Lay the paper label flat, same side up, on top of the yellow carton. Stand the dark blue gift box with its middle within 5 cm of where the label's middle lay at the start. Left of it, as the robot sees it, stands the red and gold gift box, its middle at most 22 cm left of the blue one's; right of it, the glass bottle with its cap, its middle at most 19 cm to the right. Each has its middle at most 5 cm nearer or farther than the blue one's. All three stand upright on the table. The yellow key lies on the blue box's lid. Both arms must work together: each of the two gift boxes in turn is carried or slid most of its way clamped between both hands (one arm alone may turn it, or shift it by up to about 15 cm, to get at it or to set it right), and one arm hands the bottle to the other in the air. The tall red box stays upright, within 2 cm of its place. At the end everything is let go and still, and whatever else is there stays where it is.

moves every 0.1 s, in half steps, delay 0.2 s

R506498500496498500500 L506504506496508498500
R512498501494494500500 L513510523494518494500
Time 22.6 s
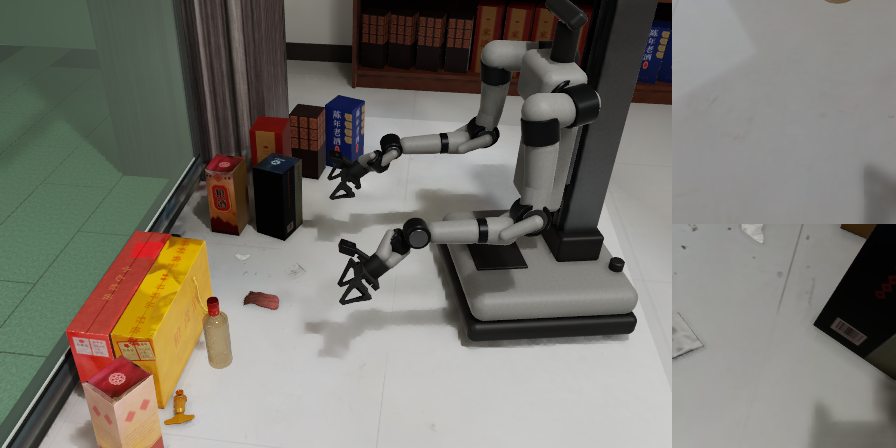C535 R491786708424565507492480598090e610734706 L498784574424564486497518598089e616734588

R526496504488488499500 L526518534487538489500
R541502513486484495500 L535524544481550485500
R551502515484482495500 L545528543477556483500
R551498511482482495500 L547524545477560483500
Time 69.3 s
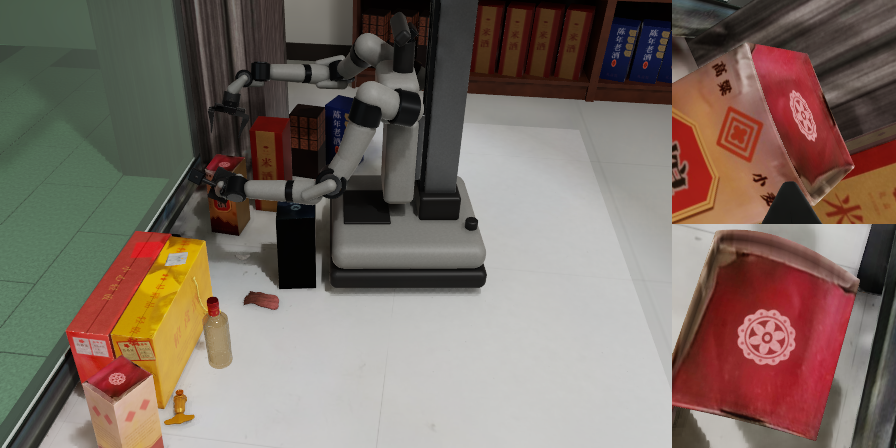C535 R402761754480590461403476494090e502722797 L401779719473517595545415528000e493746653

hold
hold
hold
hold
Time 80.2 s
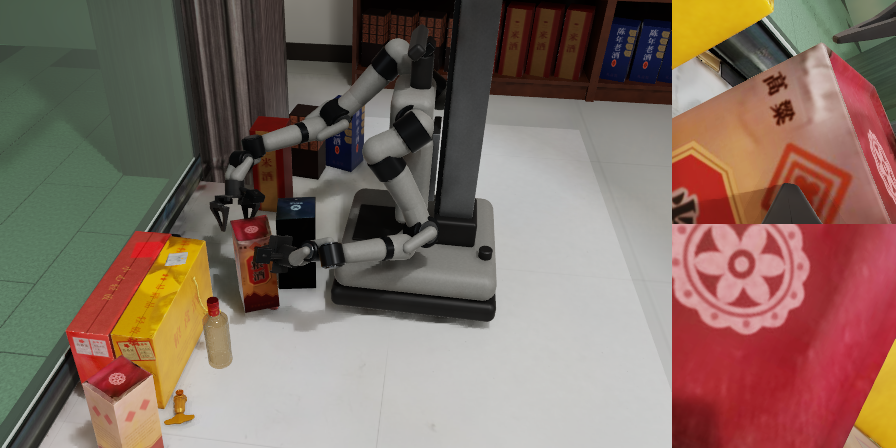C535 R424781643501589454432467434090e498726717 L439782623419517556516414549000e555770623

R507472460491494504500 L503492528505508503500 B491517487
R506472460491494504500 L504492528506508501500 B491517487
R506472460491494504500 L504492528506508501500 B491517487
R506472460491494504500 L504492528506508501500 B492518488
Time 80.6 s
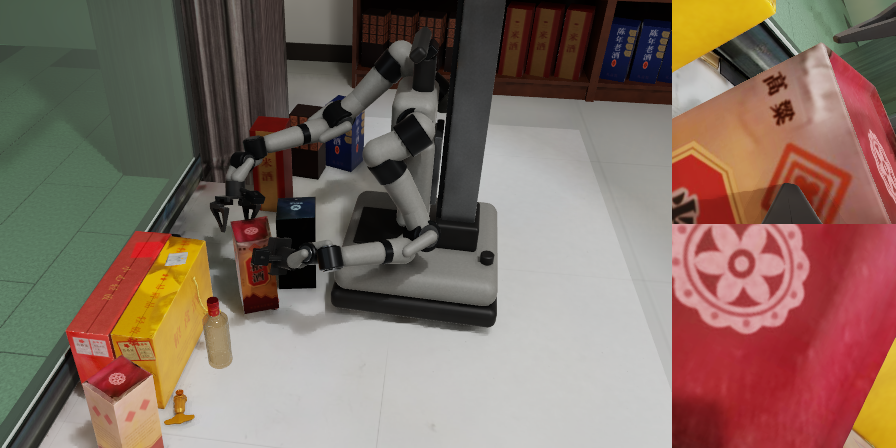C535 R424781642500589454431467436090e500726715 L439782621420517558517415549000e555770619

R505472460491494504500 L504490528507510503500 B492518488
R505472460491494504500 L504490528505508503500 B492518488
R505472460491494504500 L504490528505508503500 B491517487
R505472460491494504500 L505490528505508503500 B491517487
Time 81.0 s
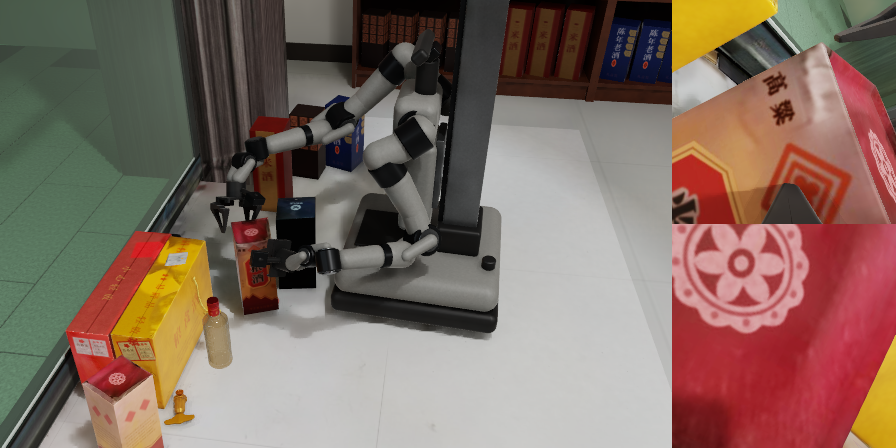C535 R424781640498589454429467438090e502726711 L439782619422517560519414548000e555770614

R504472460491494504500 L505490528507508502500 B491517487
R504472460491494504500 L505490528507508502500 B492517488
R504472460491494505500 L505490528506508500500 B492518488
R503472460491494505500 L505490528506508500500 B492517488
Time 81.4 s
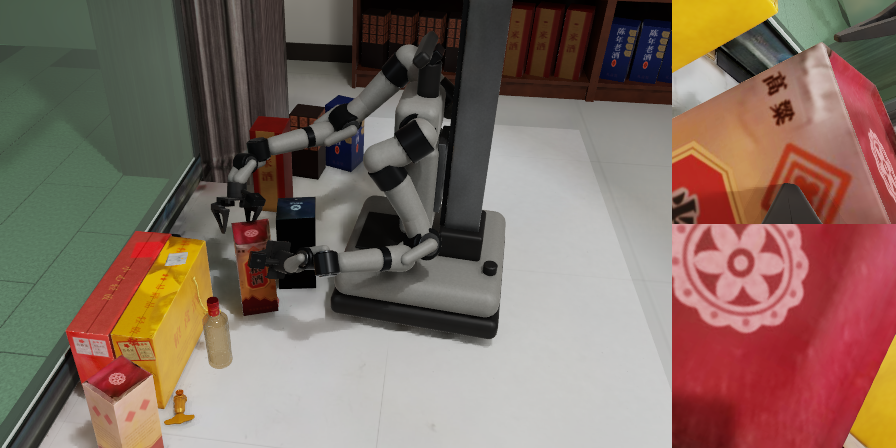C535 R425781640497589454427467440090e504726708 L438782618424517563520415548000e554770609

R503472460491494505500 L506490528505510503500 B491517488
R503472460491494505500 L506490527505510503500 B491517487
R503472460491494505500 L504490528507508502500 B491517487
R502472460491494505500 L506490527507508502500 B492518488
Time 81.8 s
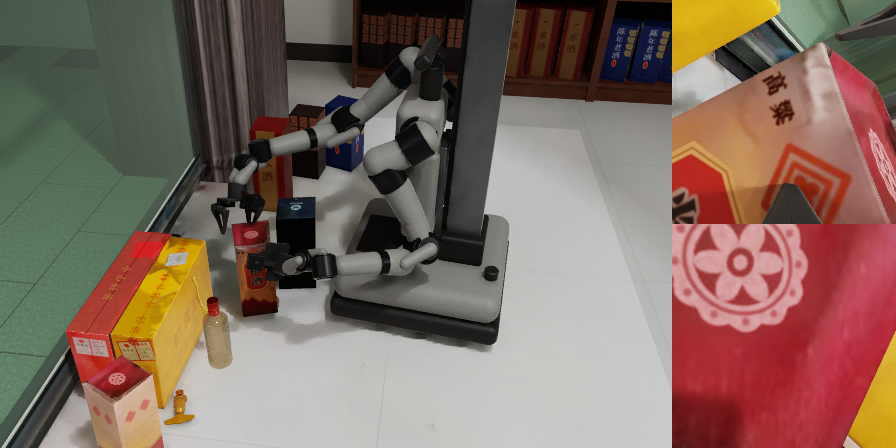C535 R425781638496589455425467442090e506726705 L438783617426517565521414547000e554770605

R502472460491494505500 L506490527507508502500 B492518488
R502472460491494505500 L507490527507508502500 B492518488
R502472460491494505500 L505490528505508503500 B492517487
R501472460491494505500 L505490528505508503500 B491517487
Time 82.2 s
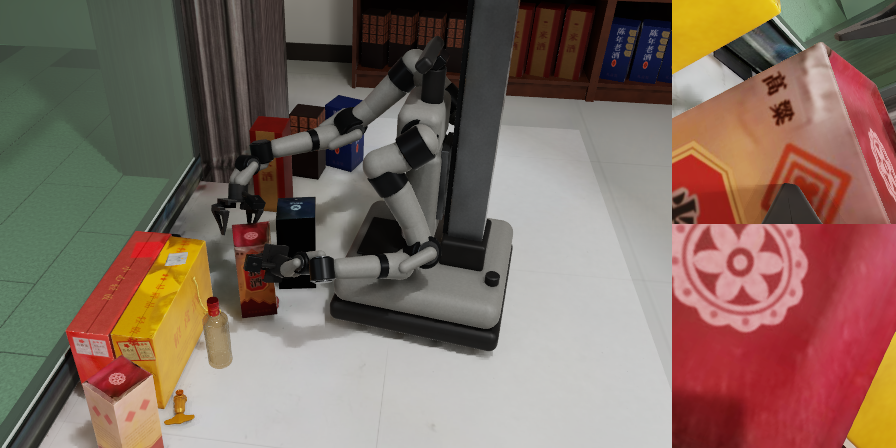C535 R425781637495589455424467444090e508726702 L438783615427517566522414547000e553770601

R501472460491494505500 L507490527507508502500 B491517487
R501472460491494505500 L507490527507508502500 B491517488
R500472460491494505500 L507490527507508502500 B491517488
R500472460491494505500 L508490527507508502500 B492517488
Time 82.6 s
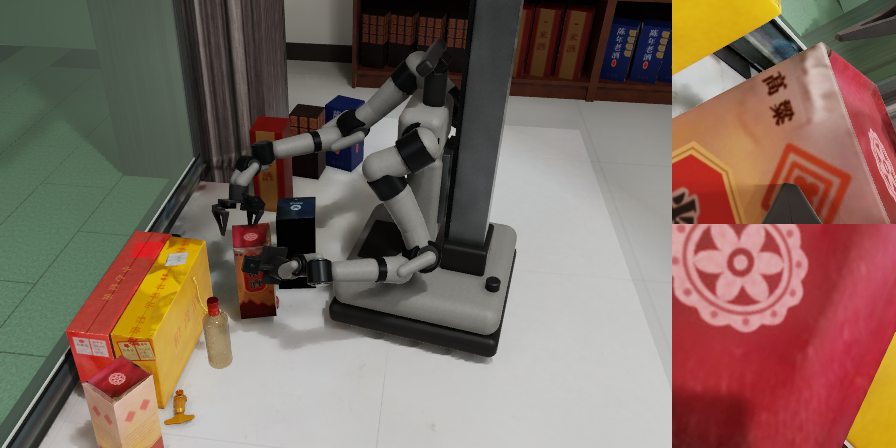C535 R425781636493589455422467446090e510726698 L437783614429517568524415546000e552770596

R500472460491494505500 L508490527507508502500 B492517487
R500472460491494505500 L508490527507508502500 B492517487
R499472460491494505500 L508490527507508502500 B492518488
R499472460491494506500 L508490527507508502500 B492518488
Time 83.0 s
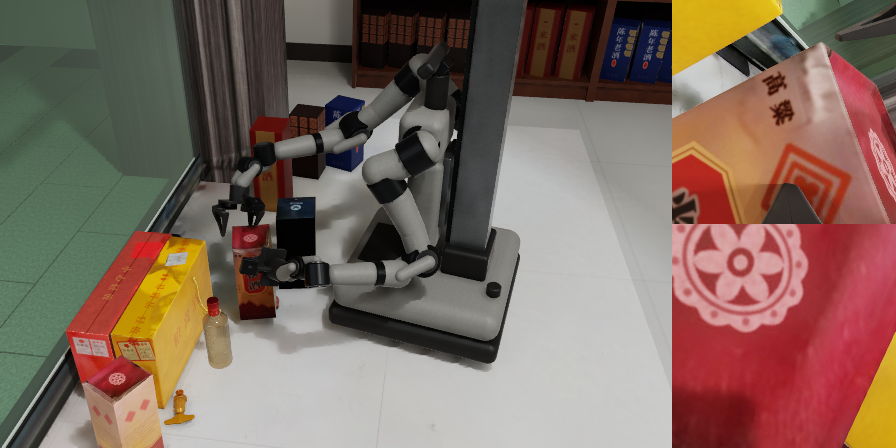C535 R425781635492589455421467448090e512726695 L437783612431517570525415546000e551770592

R499472460491494506500 L509490527507508501500 B492518488
R499472460491494506500 L509490527507508501500 B492518488
R498472460492494506500 L509490527507508501500 B492517487
R498472460492494506500 L509490527507508501500 B492517487
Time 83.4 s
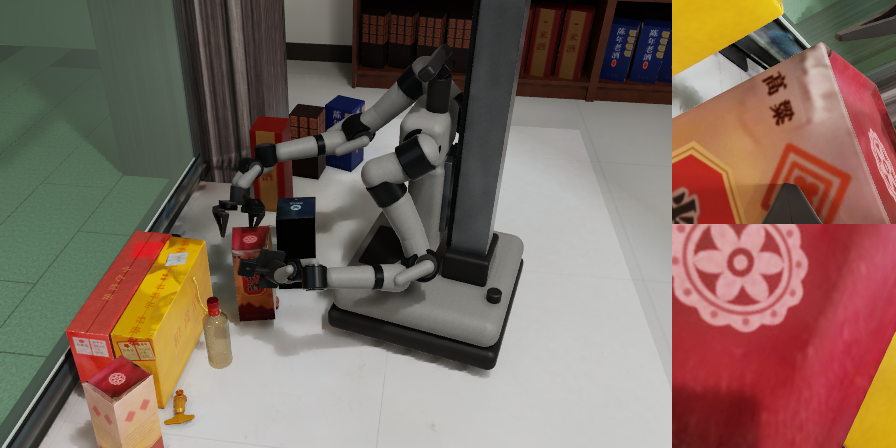C535 R426781634491589455420467450090e514726691 L436783611433517572526415545000e550770587

R498472460492494506500 L509490527507508501500 B492517487
R498472460492494506500 L509490526507508501500 B492518487
R497472460492494506500 L510490526507508501500 B493518488
R497472460492494506500 L510490526507508501500 B493518488
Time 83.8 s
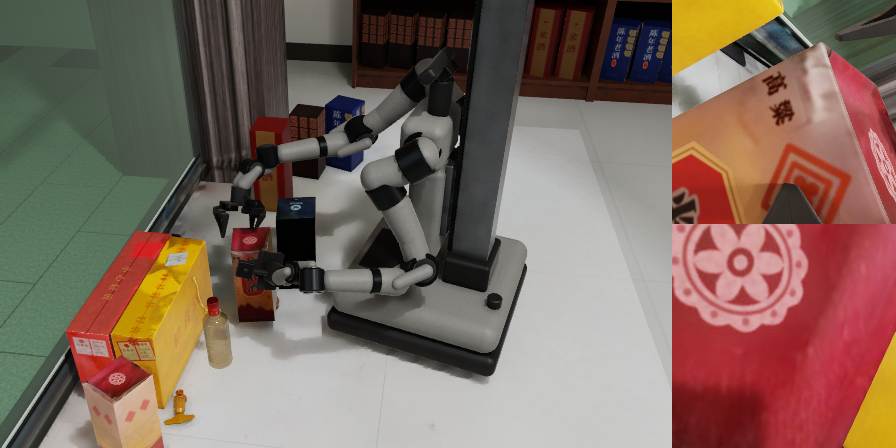C535 R426781633490589456418467453090e516726687 L436783609435517574527415544000e549770582

R497472460492494506500 L510490526507508501500 B493518488
R496472460492494506500 L510490526505510502500 B493518488
R496472460492494506500 L510490526507508501500 B493518488
R496472460492494506500 L511490526507508501500 B493518488
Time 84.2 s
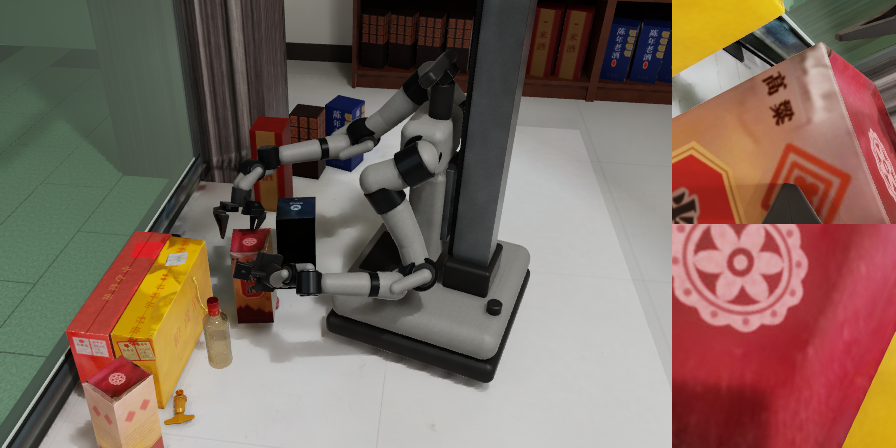C535 R426781632489589456417467455090e517726684 L436783608437517576529415543000e548770578

R496472460492494506500 L511490526507508501500 B493518488
R495472460492494506500 L511490526507508501500 B493518487
R495472460492494506500 L511490526506508499500 B493518487
R495472460492494506500 L511490526507508501500 B493518487
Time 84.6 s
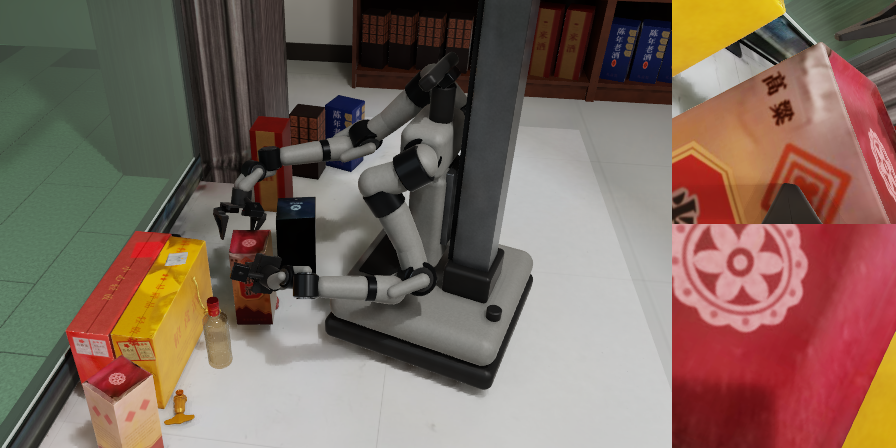C535 R426781630488589456416467457090e518726681 L435783607439517577530415543000e546770574

R495472460492494506500 L511490526507508501500 B493518488
R494472460492494507500 L510490527505508502500 B493518488
R494472460492494507500 L512490525505508502500 B492518488
R494472460492494507500 L512490525505508502500 B492518487
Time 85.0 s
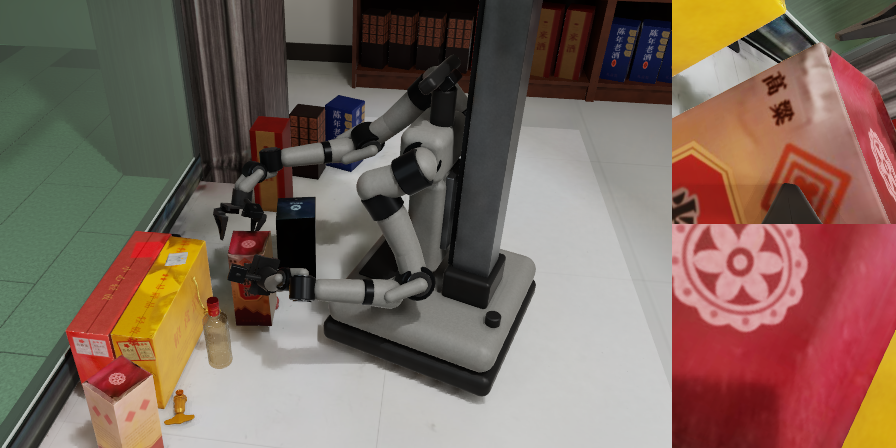C535 R426781629486589456415467459090e520726677 L434783605441517579531414542000e545770570

R493472460492494507500 L512490525507510501500 B492518487
R493472460492494507500 L510490526507510500500 B493518488
R493472460492494507500 L511490526507508500500 B493518488
R493472460492494507500 L511488526505508501500 B493518488
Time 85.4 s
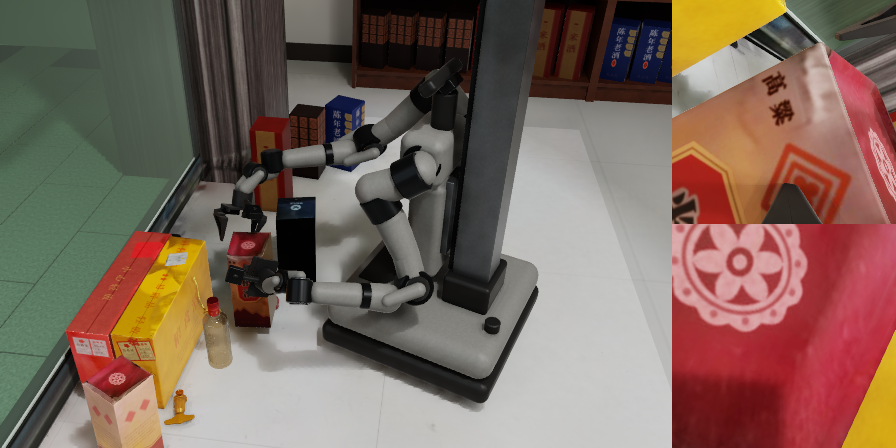C535 R426781628485589457414467462090e521726673 L434783604443517581532414541000e543770565

R492472460492494507500 L511488526504508500500 B493518487
R492472460493494507500 L511488526504508500500 B493518487
R492472460493494507500 L511488526506508501500 B493518487
R492472460493494507500 L512488526507508500500 B493518488
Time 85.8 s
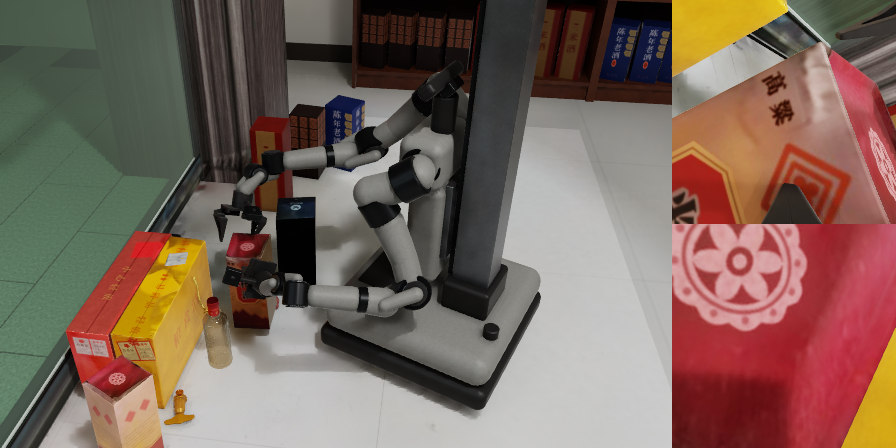C535 R426781627484589457413467464090e522726669 L433783602446518582533415540000e541770560

R491472460493494507500 L512488526507508500500 B493518488
R491472461493494507500 L512488526507508500500 B493518488
R491472461493494507500 L511488524507508500500 B493517488
R491472461493494507500 L512488525507510500500 B493517487
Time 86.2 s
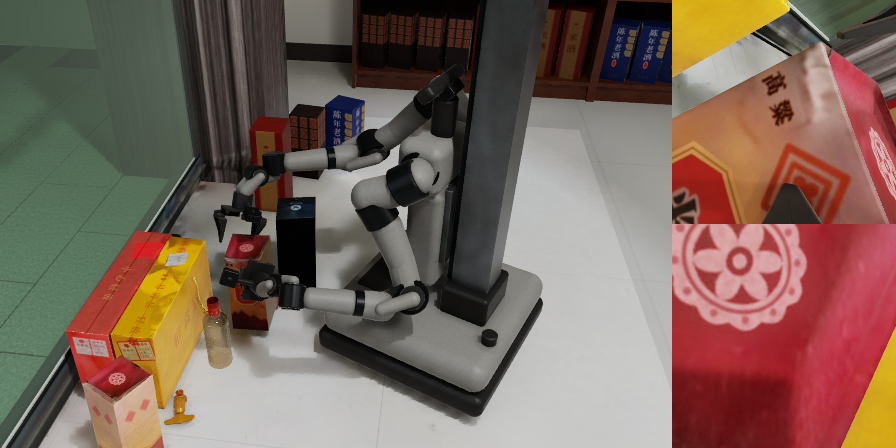C535 R426781626483589458412467466090e523726666 L432783601447518583534415540000e539770557

R490472461493494507500 L512488525507510500500 B492518487
R490472461493494507500 L513488525507508500500 B492518487
R490472461493494507500 L513488525507508500500 B492518487
R489472461493494507500 L513488525506508501500 B493518488
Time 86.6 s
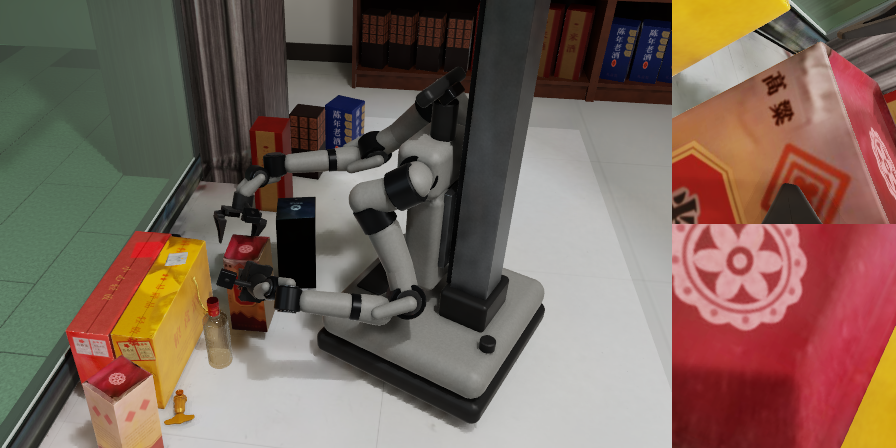C535 R426781625482589458411467469090e524726662 L431783600450518585535414538000e537770552

R489472461493494507500 L513488525506508501500 B493518488
R489472461493494508500 L513488525506508501500 B493518488
R489472461493494508500 L513488525507508500500 B495513491
R488472461493494508500 L512488523507508500500 B496509495
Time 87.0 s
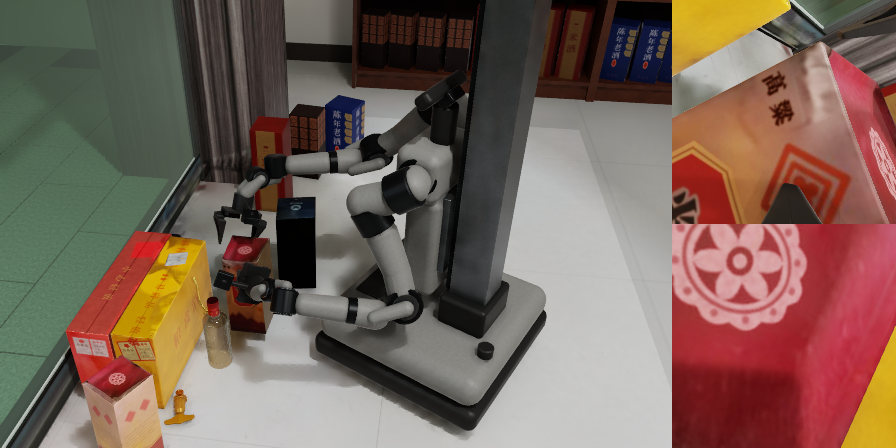C535 R425781624480589459410467471090e525726658 L431783599452518586536414537000e535770548

R488472461493494508500 L514488525506508501500 B498505498
R488472461493494508500 L514488525506508501500
R488472461493494508500 L514488525507508500500
R488472461493494508500 L513488523507508500500
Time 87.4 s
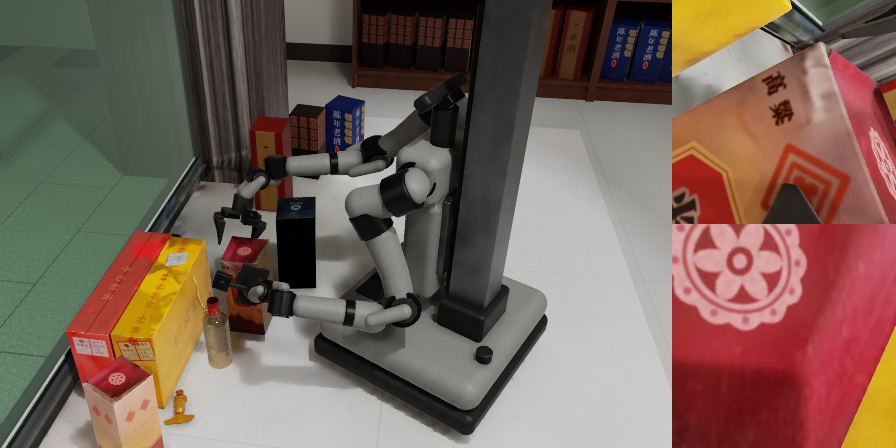C535 R425781623480589459410467472090e525726656 L430783598453518587536414537000e534770546

R488472461493494508500 L514488525506508501500
R493470465493496508500 L518486527507512500500
R498470468493498508500 L520484530507514500500
R512472476492504506500 L528482534507518500500
R527478482492508503500 L533480540506522501500
R541480491493512500500 L544476547506530501500
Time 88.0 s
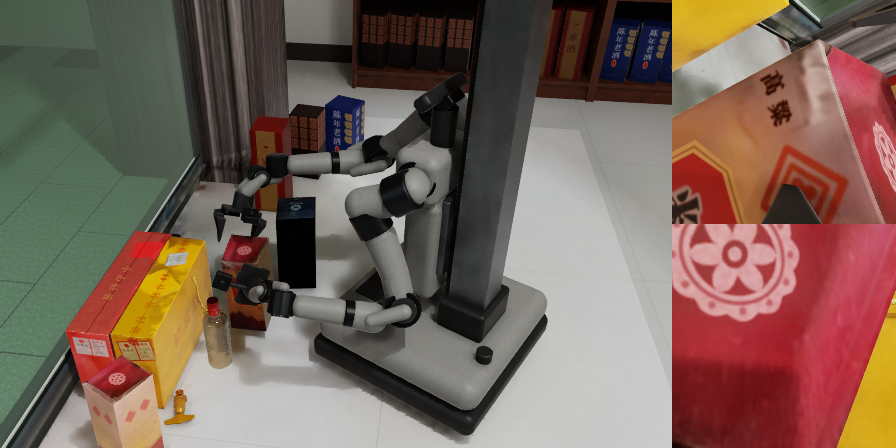C535 R426778624476589460410465475090e529728659 L431783598455518588537414536000e534769545

R552480498494516499500 L549474551507534500500
R565478503494520499500 L559470553507538500500
R576480507496524501500 L564466557507540500500
R586482510494526499500 L572464558507542500500
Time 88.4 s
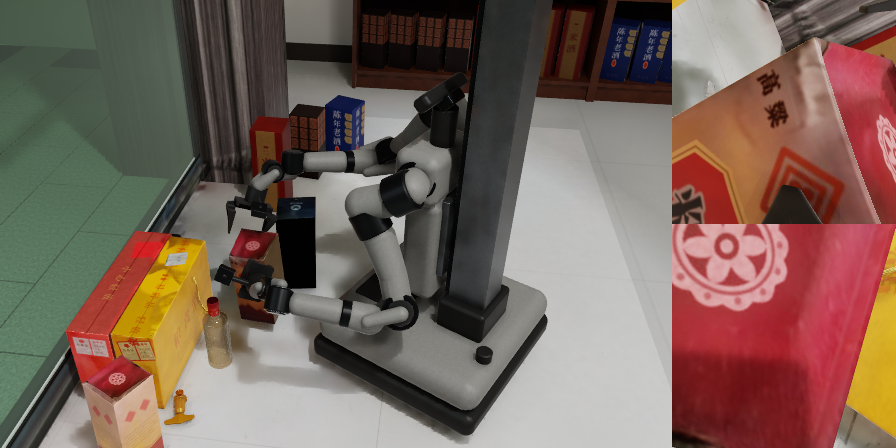C535 R435775629470588464407464489090e540733668 L438781603470518594541414530000e531768541

R590482509494526499500 L577464554507542500500
R591484504496524501500 L582466548507540500500
R591488501497522502500 L586468543507536500500
R581512494496518501500 L580494535508532497500e498482454
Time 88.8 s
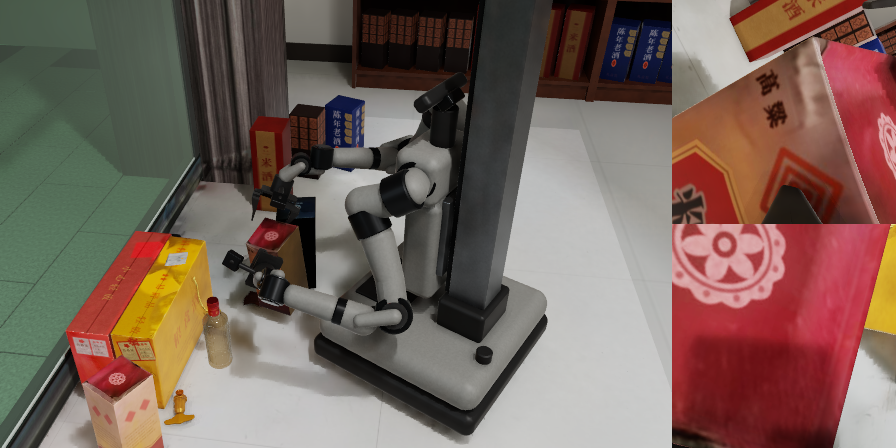C535 R452771637463588471407465510090e557737676 L449777611491519598547414520000e528766535

R567532492496514501500 L576520530506528495500e497480450
R542544483496508501500 L561540521505522494500
R523540480495504504500 L547544515506516495500
R506532478496500505500 L534538512505512496500
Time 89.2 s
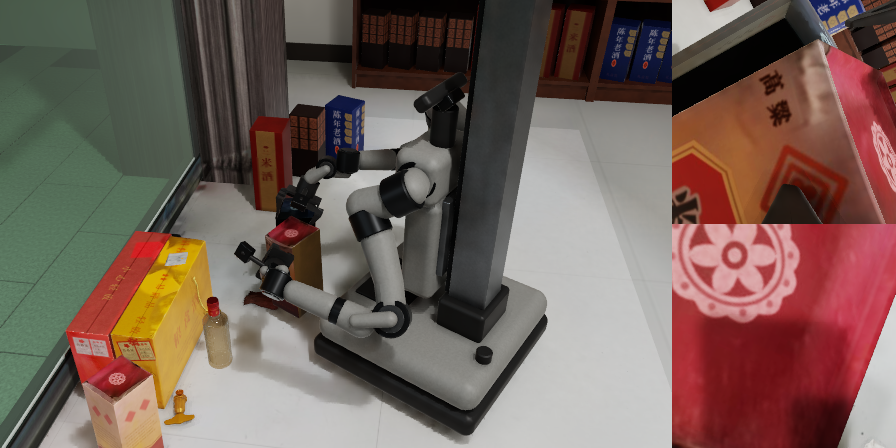C535 R465776639461589476409466521090e569738679 L457779615504518598550415514000e527763529

R500530477495498504500e504510495 L531534511504510495500
R495520476496496505500e499506496 L529526511505508494500
R495512476496496505500 L527520512505506494500
R492502476496496505500 L524512512505506496500
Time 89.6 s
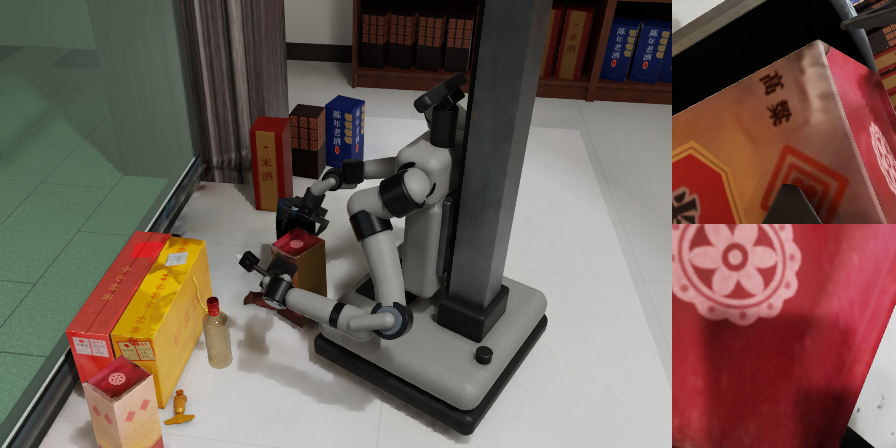C535 R468786640461589477409466524090e573740678 L459788615507518598551415512000e527762526

R492498476496496505500 L524510509504508495500
R492492473495494506500 L524504509505508494500
R491488474495494506500 L523500507504506495500
R490486477496496505500 L523496510505506496500
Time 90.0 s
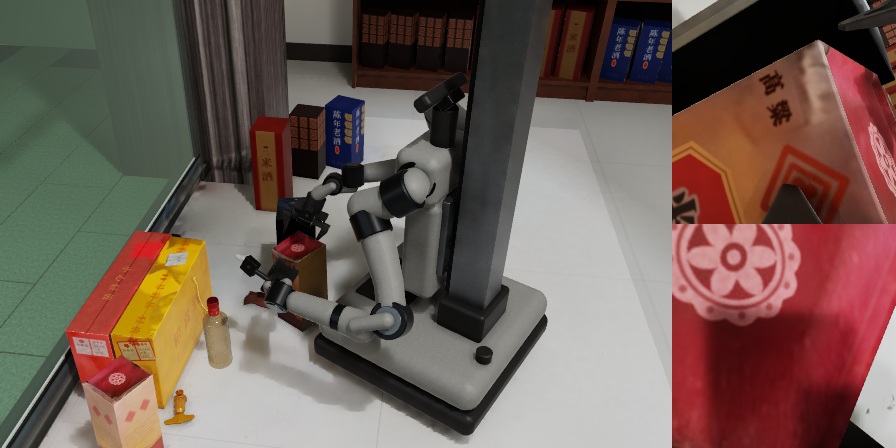C535 R468788639461589477409466524090e573741678 L460791615508518598550414512000e527762526

R490486477496496505500 L523496510505506496500
R491486479496496505500 L523496510505506496500
R491486479496496505500 L523496510505506496500
R490486477496496505500 L523496510505506496500
R490486477496496505500 L523496510505506496500
R490486477496496505500 L523496510504506495500
R491486479496496505500 L521494511504506495500
R492490483496496505500 L519496508503506498500
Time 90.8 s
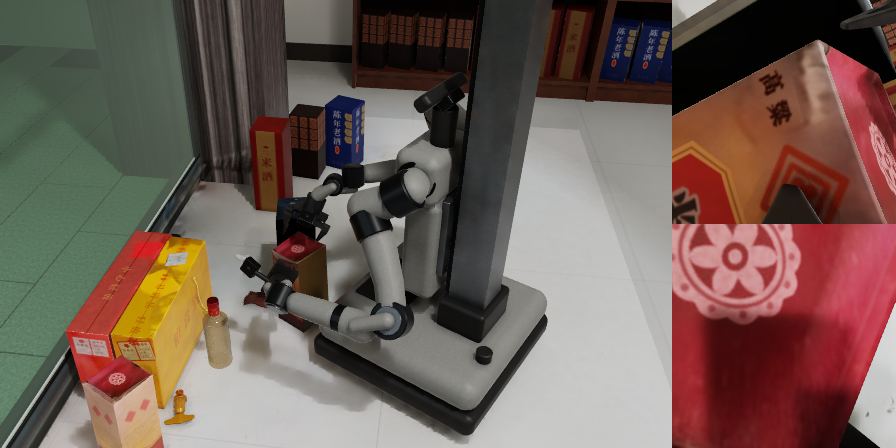C535 R468788639461589477409466524090e573741678 L460791615507518598550414512000e527761526

R495494486498498504500 L515498506
R494498489 L512498506503504498500
R497502492498500501500 L508498504503502498500
R505502504 L499498496502500499500
R511500511500500500500 L490498487
R521478517 L487484473
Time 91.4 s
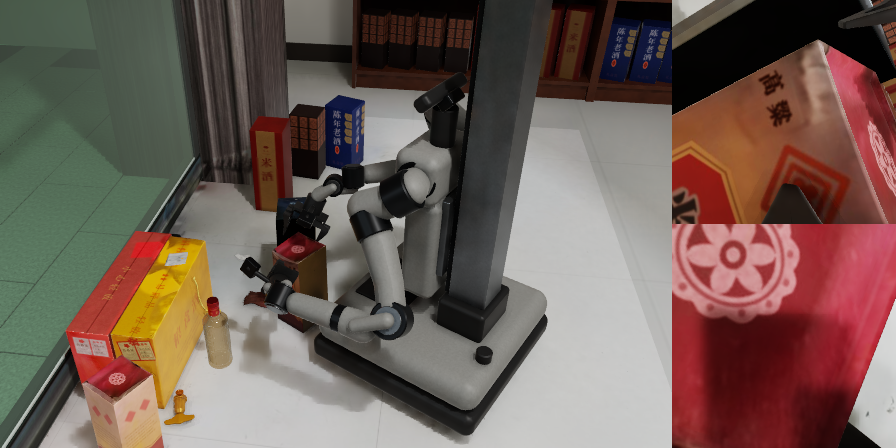C535 R469789639461589476409466524090e574740678 L460791615508518598550414512000e526761525

R523454520 L484472459
R517432532494500499500 L483470448499500506514
R513420543488500497500 L486478443499500511507
R486424574474498499500 L475524434497500525516
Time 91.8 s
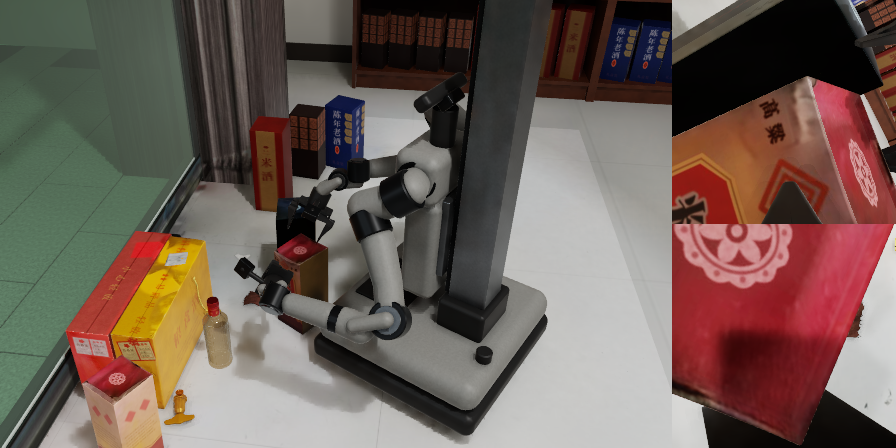C535 R472783642460588474409466525090e578738681 L456787609507517598551415511001e526760524

R471438587462494499500e500482520 L458562429498498540511
R464458608456504498500e489492511 L456594420493492540523
R467462598454506500500 L464600424491490537516
R461454600454516505500 L468602429487482533523
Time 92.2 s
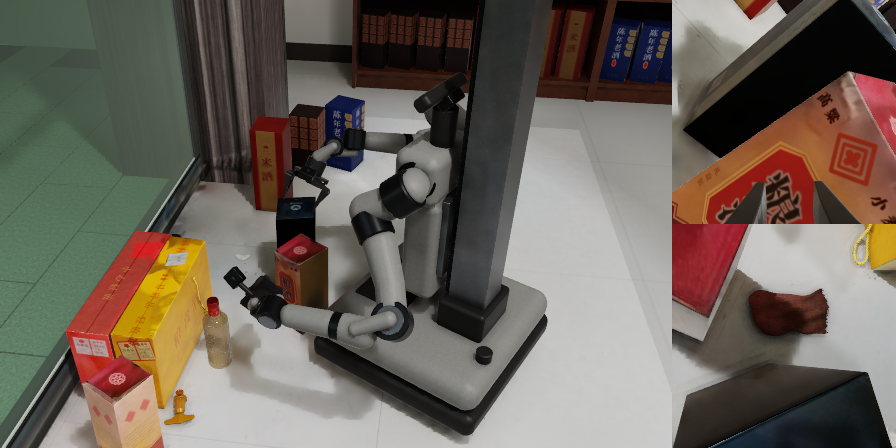C535 R467768662460579454410474534090e578734685 L446794593498519598572432515024e527757519

R463452599455522507500 L468600429486476531516e526528533
R467448596455524507500 L467602434483470533525e530536545
R469446592454524510500 L465602438481466537517
R474444578459520512500 L458584454480464543524
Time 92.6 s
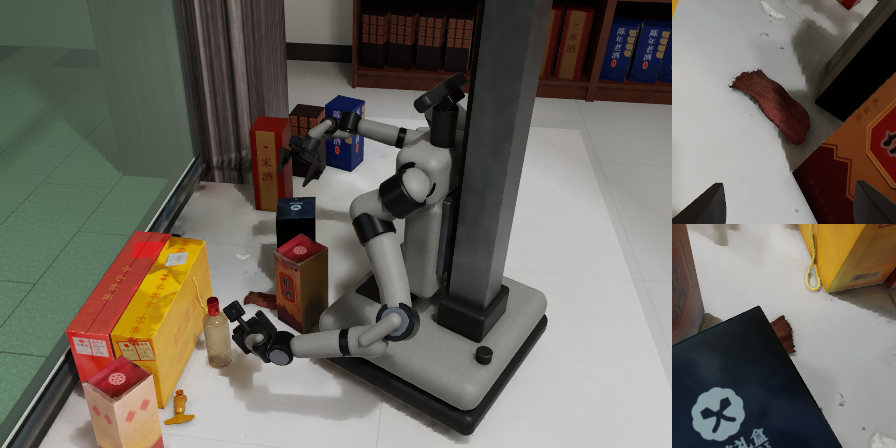C535 R460759685448559438418485555090e573735684 L438815577477527593583455534053e530760524

R480448566463516511500 L454572460481466545516
R486456548469510509500 L462554474484472538518
R489462539476508508500e480482507 L465542481486476531511
R493474520484504505500e489482509 L473524491491484524510
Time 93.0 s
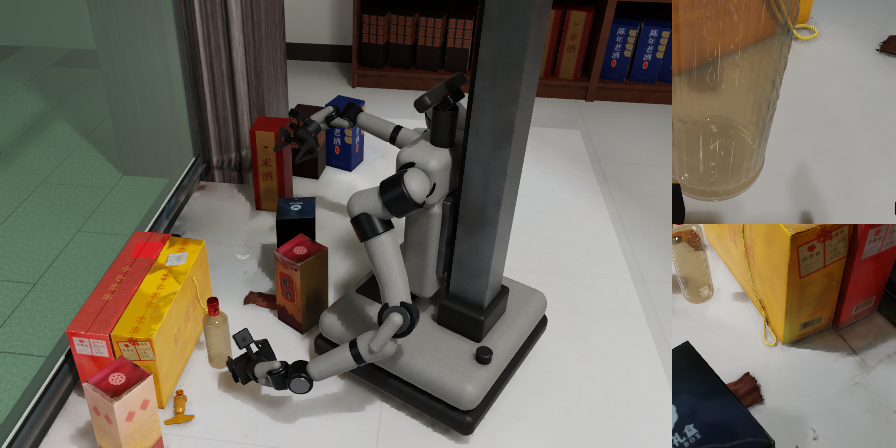C535 R457749701435538434428496569090e567734684 L431831567448529580581487558080e530765533

R494480515491502504500 L478516497495490516505
R496490508 L489508499499496508500
L494504502
R499496496
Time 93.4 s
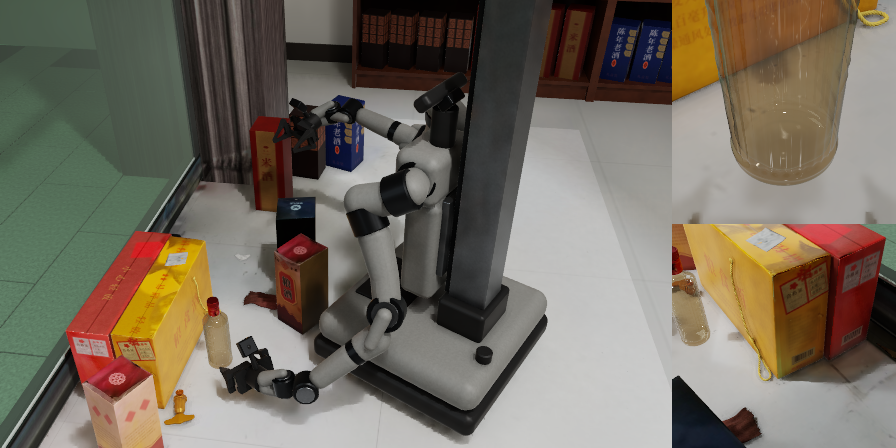C535 R456745705432530433430501571090e565732685 L427835565438525574577500564089e525767539

R499496496
R499496496
R499496496
R499498496
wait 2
L493502508
L488502514
L473500531
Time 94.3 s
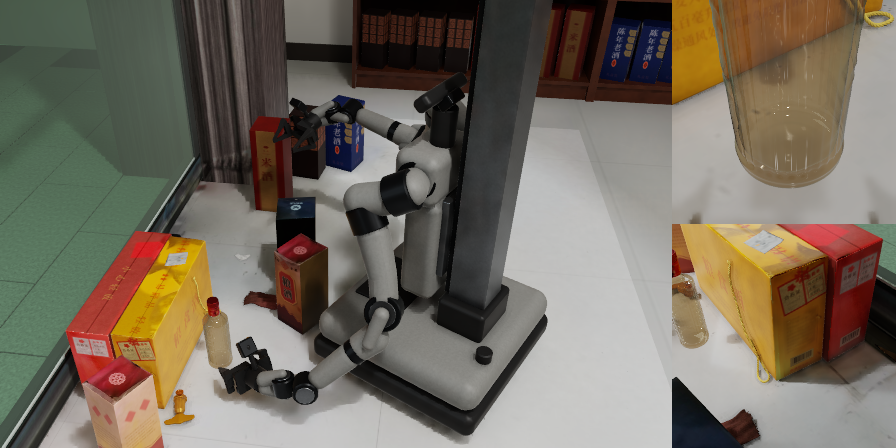C535 R456745704432530433430500571090e565732685 L426835566438525574577500564089e523767541

L460500543497498500500
L450498553
L449498552
L453498544
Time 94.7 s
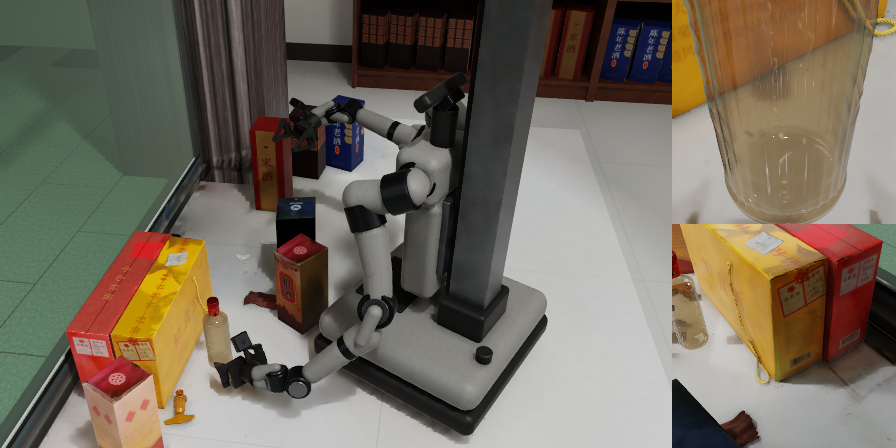C535 R455745704432530433430500571090e565732685 L422835572438526574577500564089e519767543

L462498536
L473500523
L482500516
L491500504500498500461
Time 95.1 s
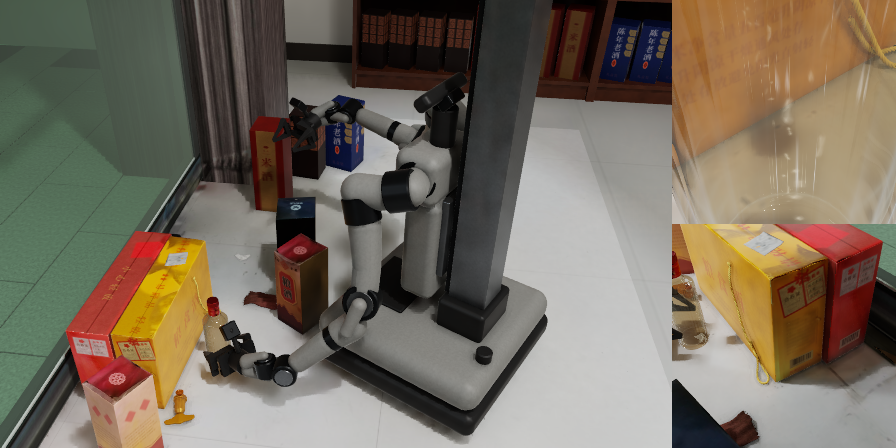C535 R455745704432530433430500571090e565732685 L413834582438525574577500564089e511766549

L497502500500498500461
L499504496500498500475
L499504496500498500483
L499504496500498500483
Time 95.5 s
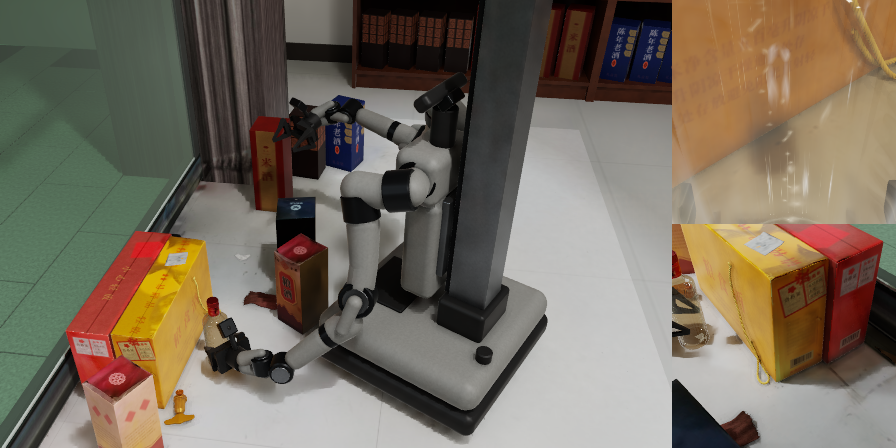C535 R455745704432530433430500571090e565732685 L412834583438525574577500564068e508765550

L499504496500500500483
L499504496
L498504497
L499504496
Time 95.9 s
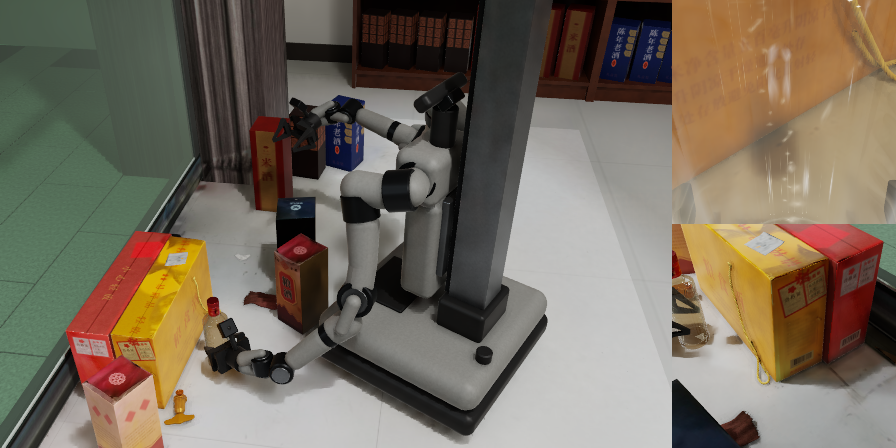C535 R455745704432530433430500571090e565732685 L412834583438524574577500564068e508765550

L499504496
L501504494
L500504497
L499504496
L499504496
L500504497
L500504497
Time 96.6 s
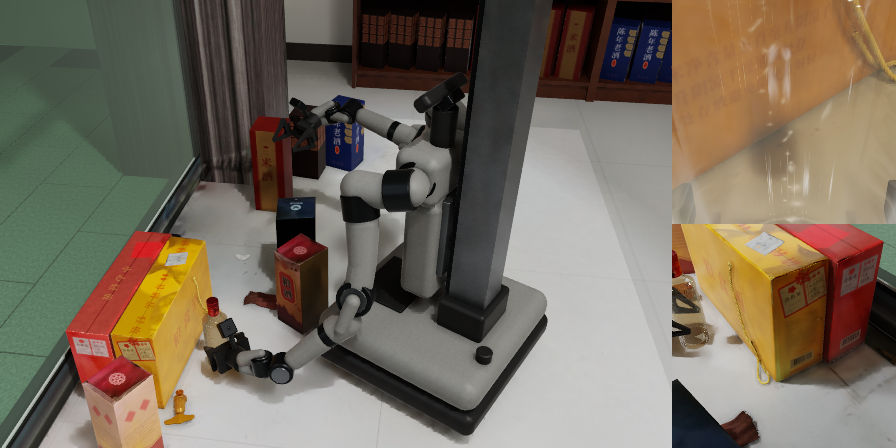C535 R455745704432530433430500571090e565732685 L412834583438524574577500564068e507765551

L499504496
L499504496
L502504496
L501504494
L499504496
L499504496
L499504496
L501504494
L501504494
L499504496
L499504496
L499504496
L502504496
L502504496
L499504496
L499504496
L499504496
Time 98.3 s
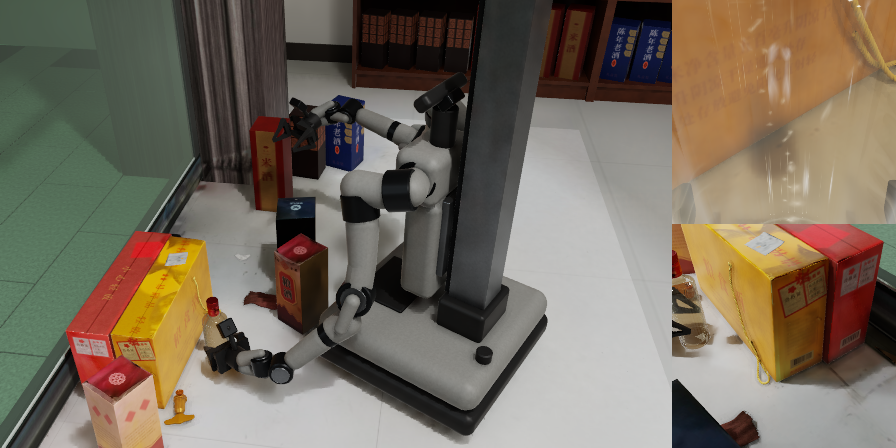C535 R455745704432530433430500571090e565732685 L412834583438524574577500564068e508765550

L501504494
L501504494
L496488498
L492472499500498503490
L494444499500500507490
L490418503502502509490
L496384508504510512490
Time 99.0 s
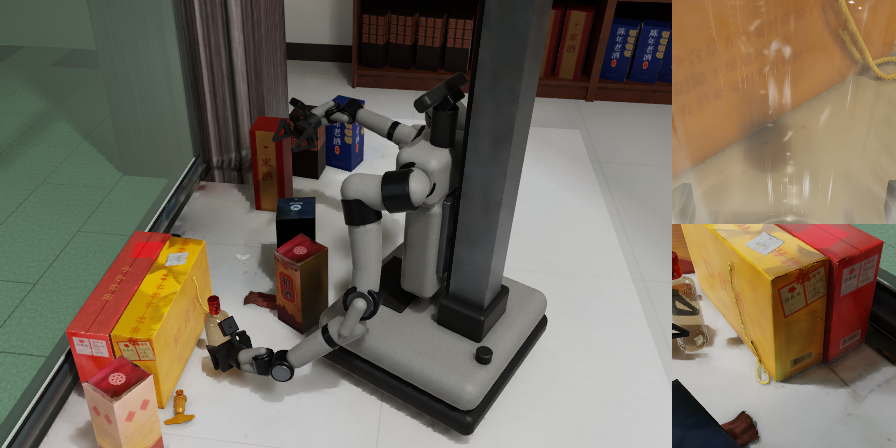C535 R455745704432530433430500571090e565732685 L415833585440527575578497563068e515766547

L510370513504516512490
L548394539505532506490
L576426560504542502490
L560436582501538502490
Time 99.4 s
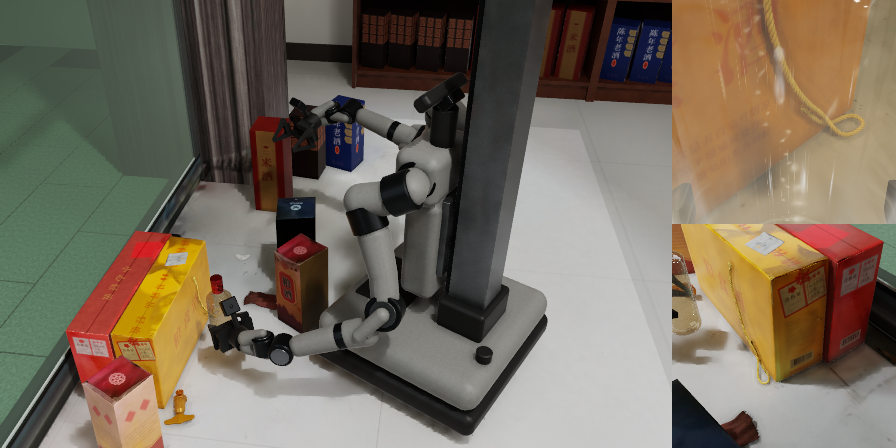C535 R455745704432530433430500571090e565732685 L418815588446524581583499556068e525767539

L530426598501532504490
L499408611500526510490
L483400613501524514490
L476400614501520514490
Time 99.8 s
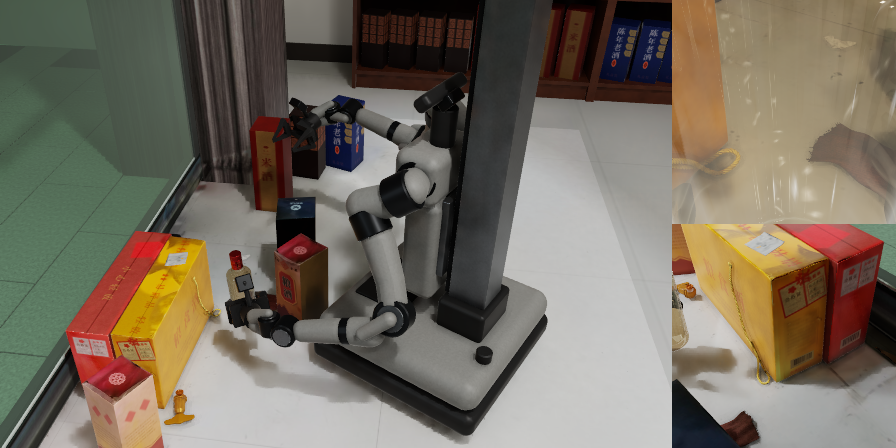C535 R455745704432530433430500571090e565732685 L431806607471526592595495532068e526765534

L473404613501518512490
L474402611501516512490
L474400611501516512490
L479398614503518513490
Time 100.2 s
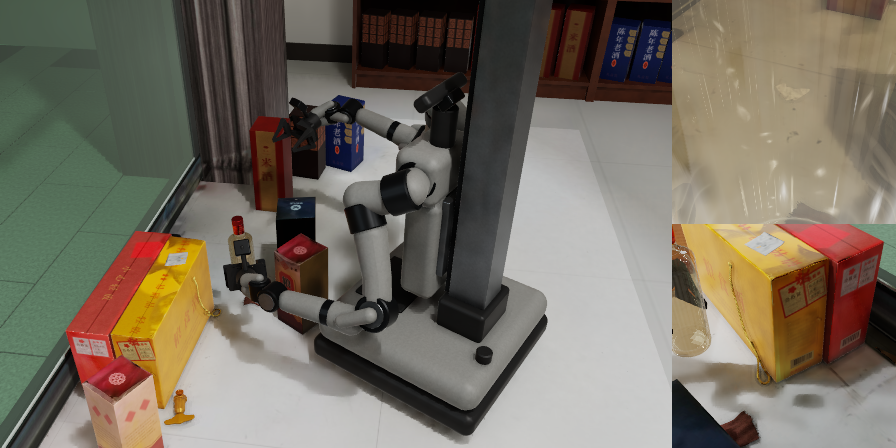C535 R455745704432530433430500571090e565732685 L430794629483528595598497519068e515764538

L485400615503518513490
L492404614506518511490
L499404617507520510490
L509406617508522507490
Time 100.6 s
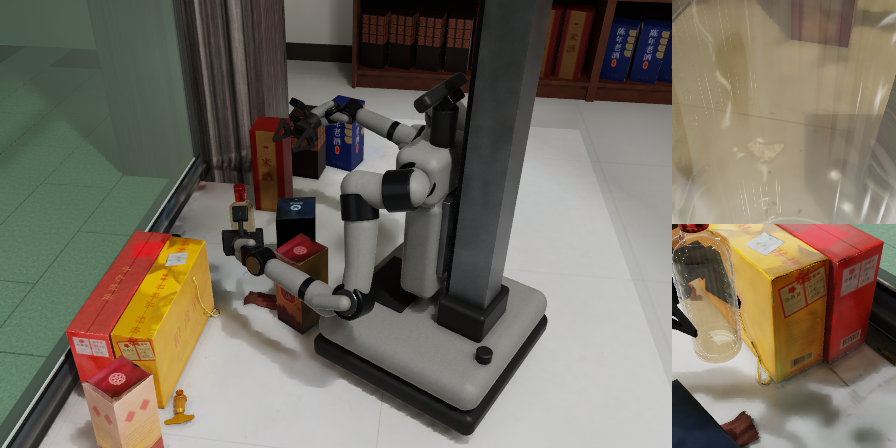C535 R455745704432530433430500571090e565732685 L430782650495530595600500505068e502761547

L514404617509524508490
L523404616510526507490
L529406617512526506490
L530412605512524506490
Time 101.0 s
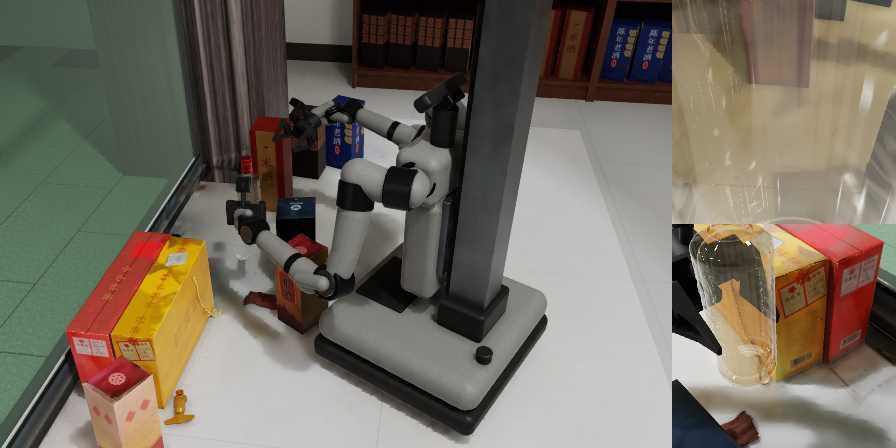C535 R455745704432530433430500571090e565732685 L434772672511529595599500489068e492756560

L531418597512524506490
L528426579511520504490
L524430567511516504490
L516438551511512504490
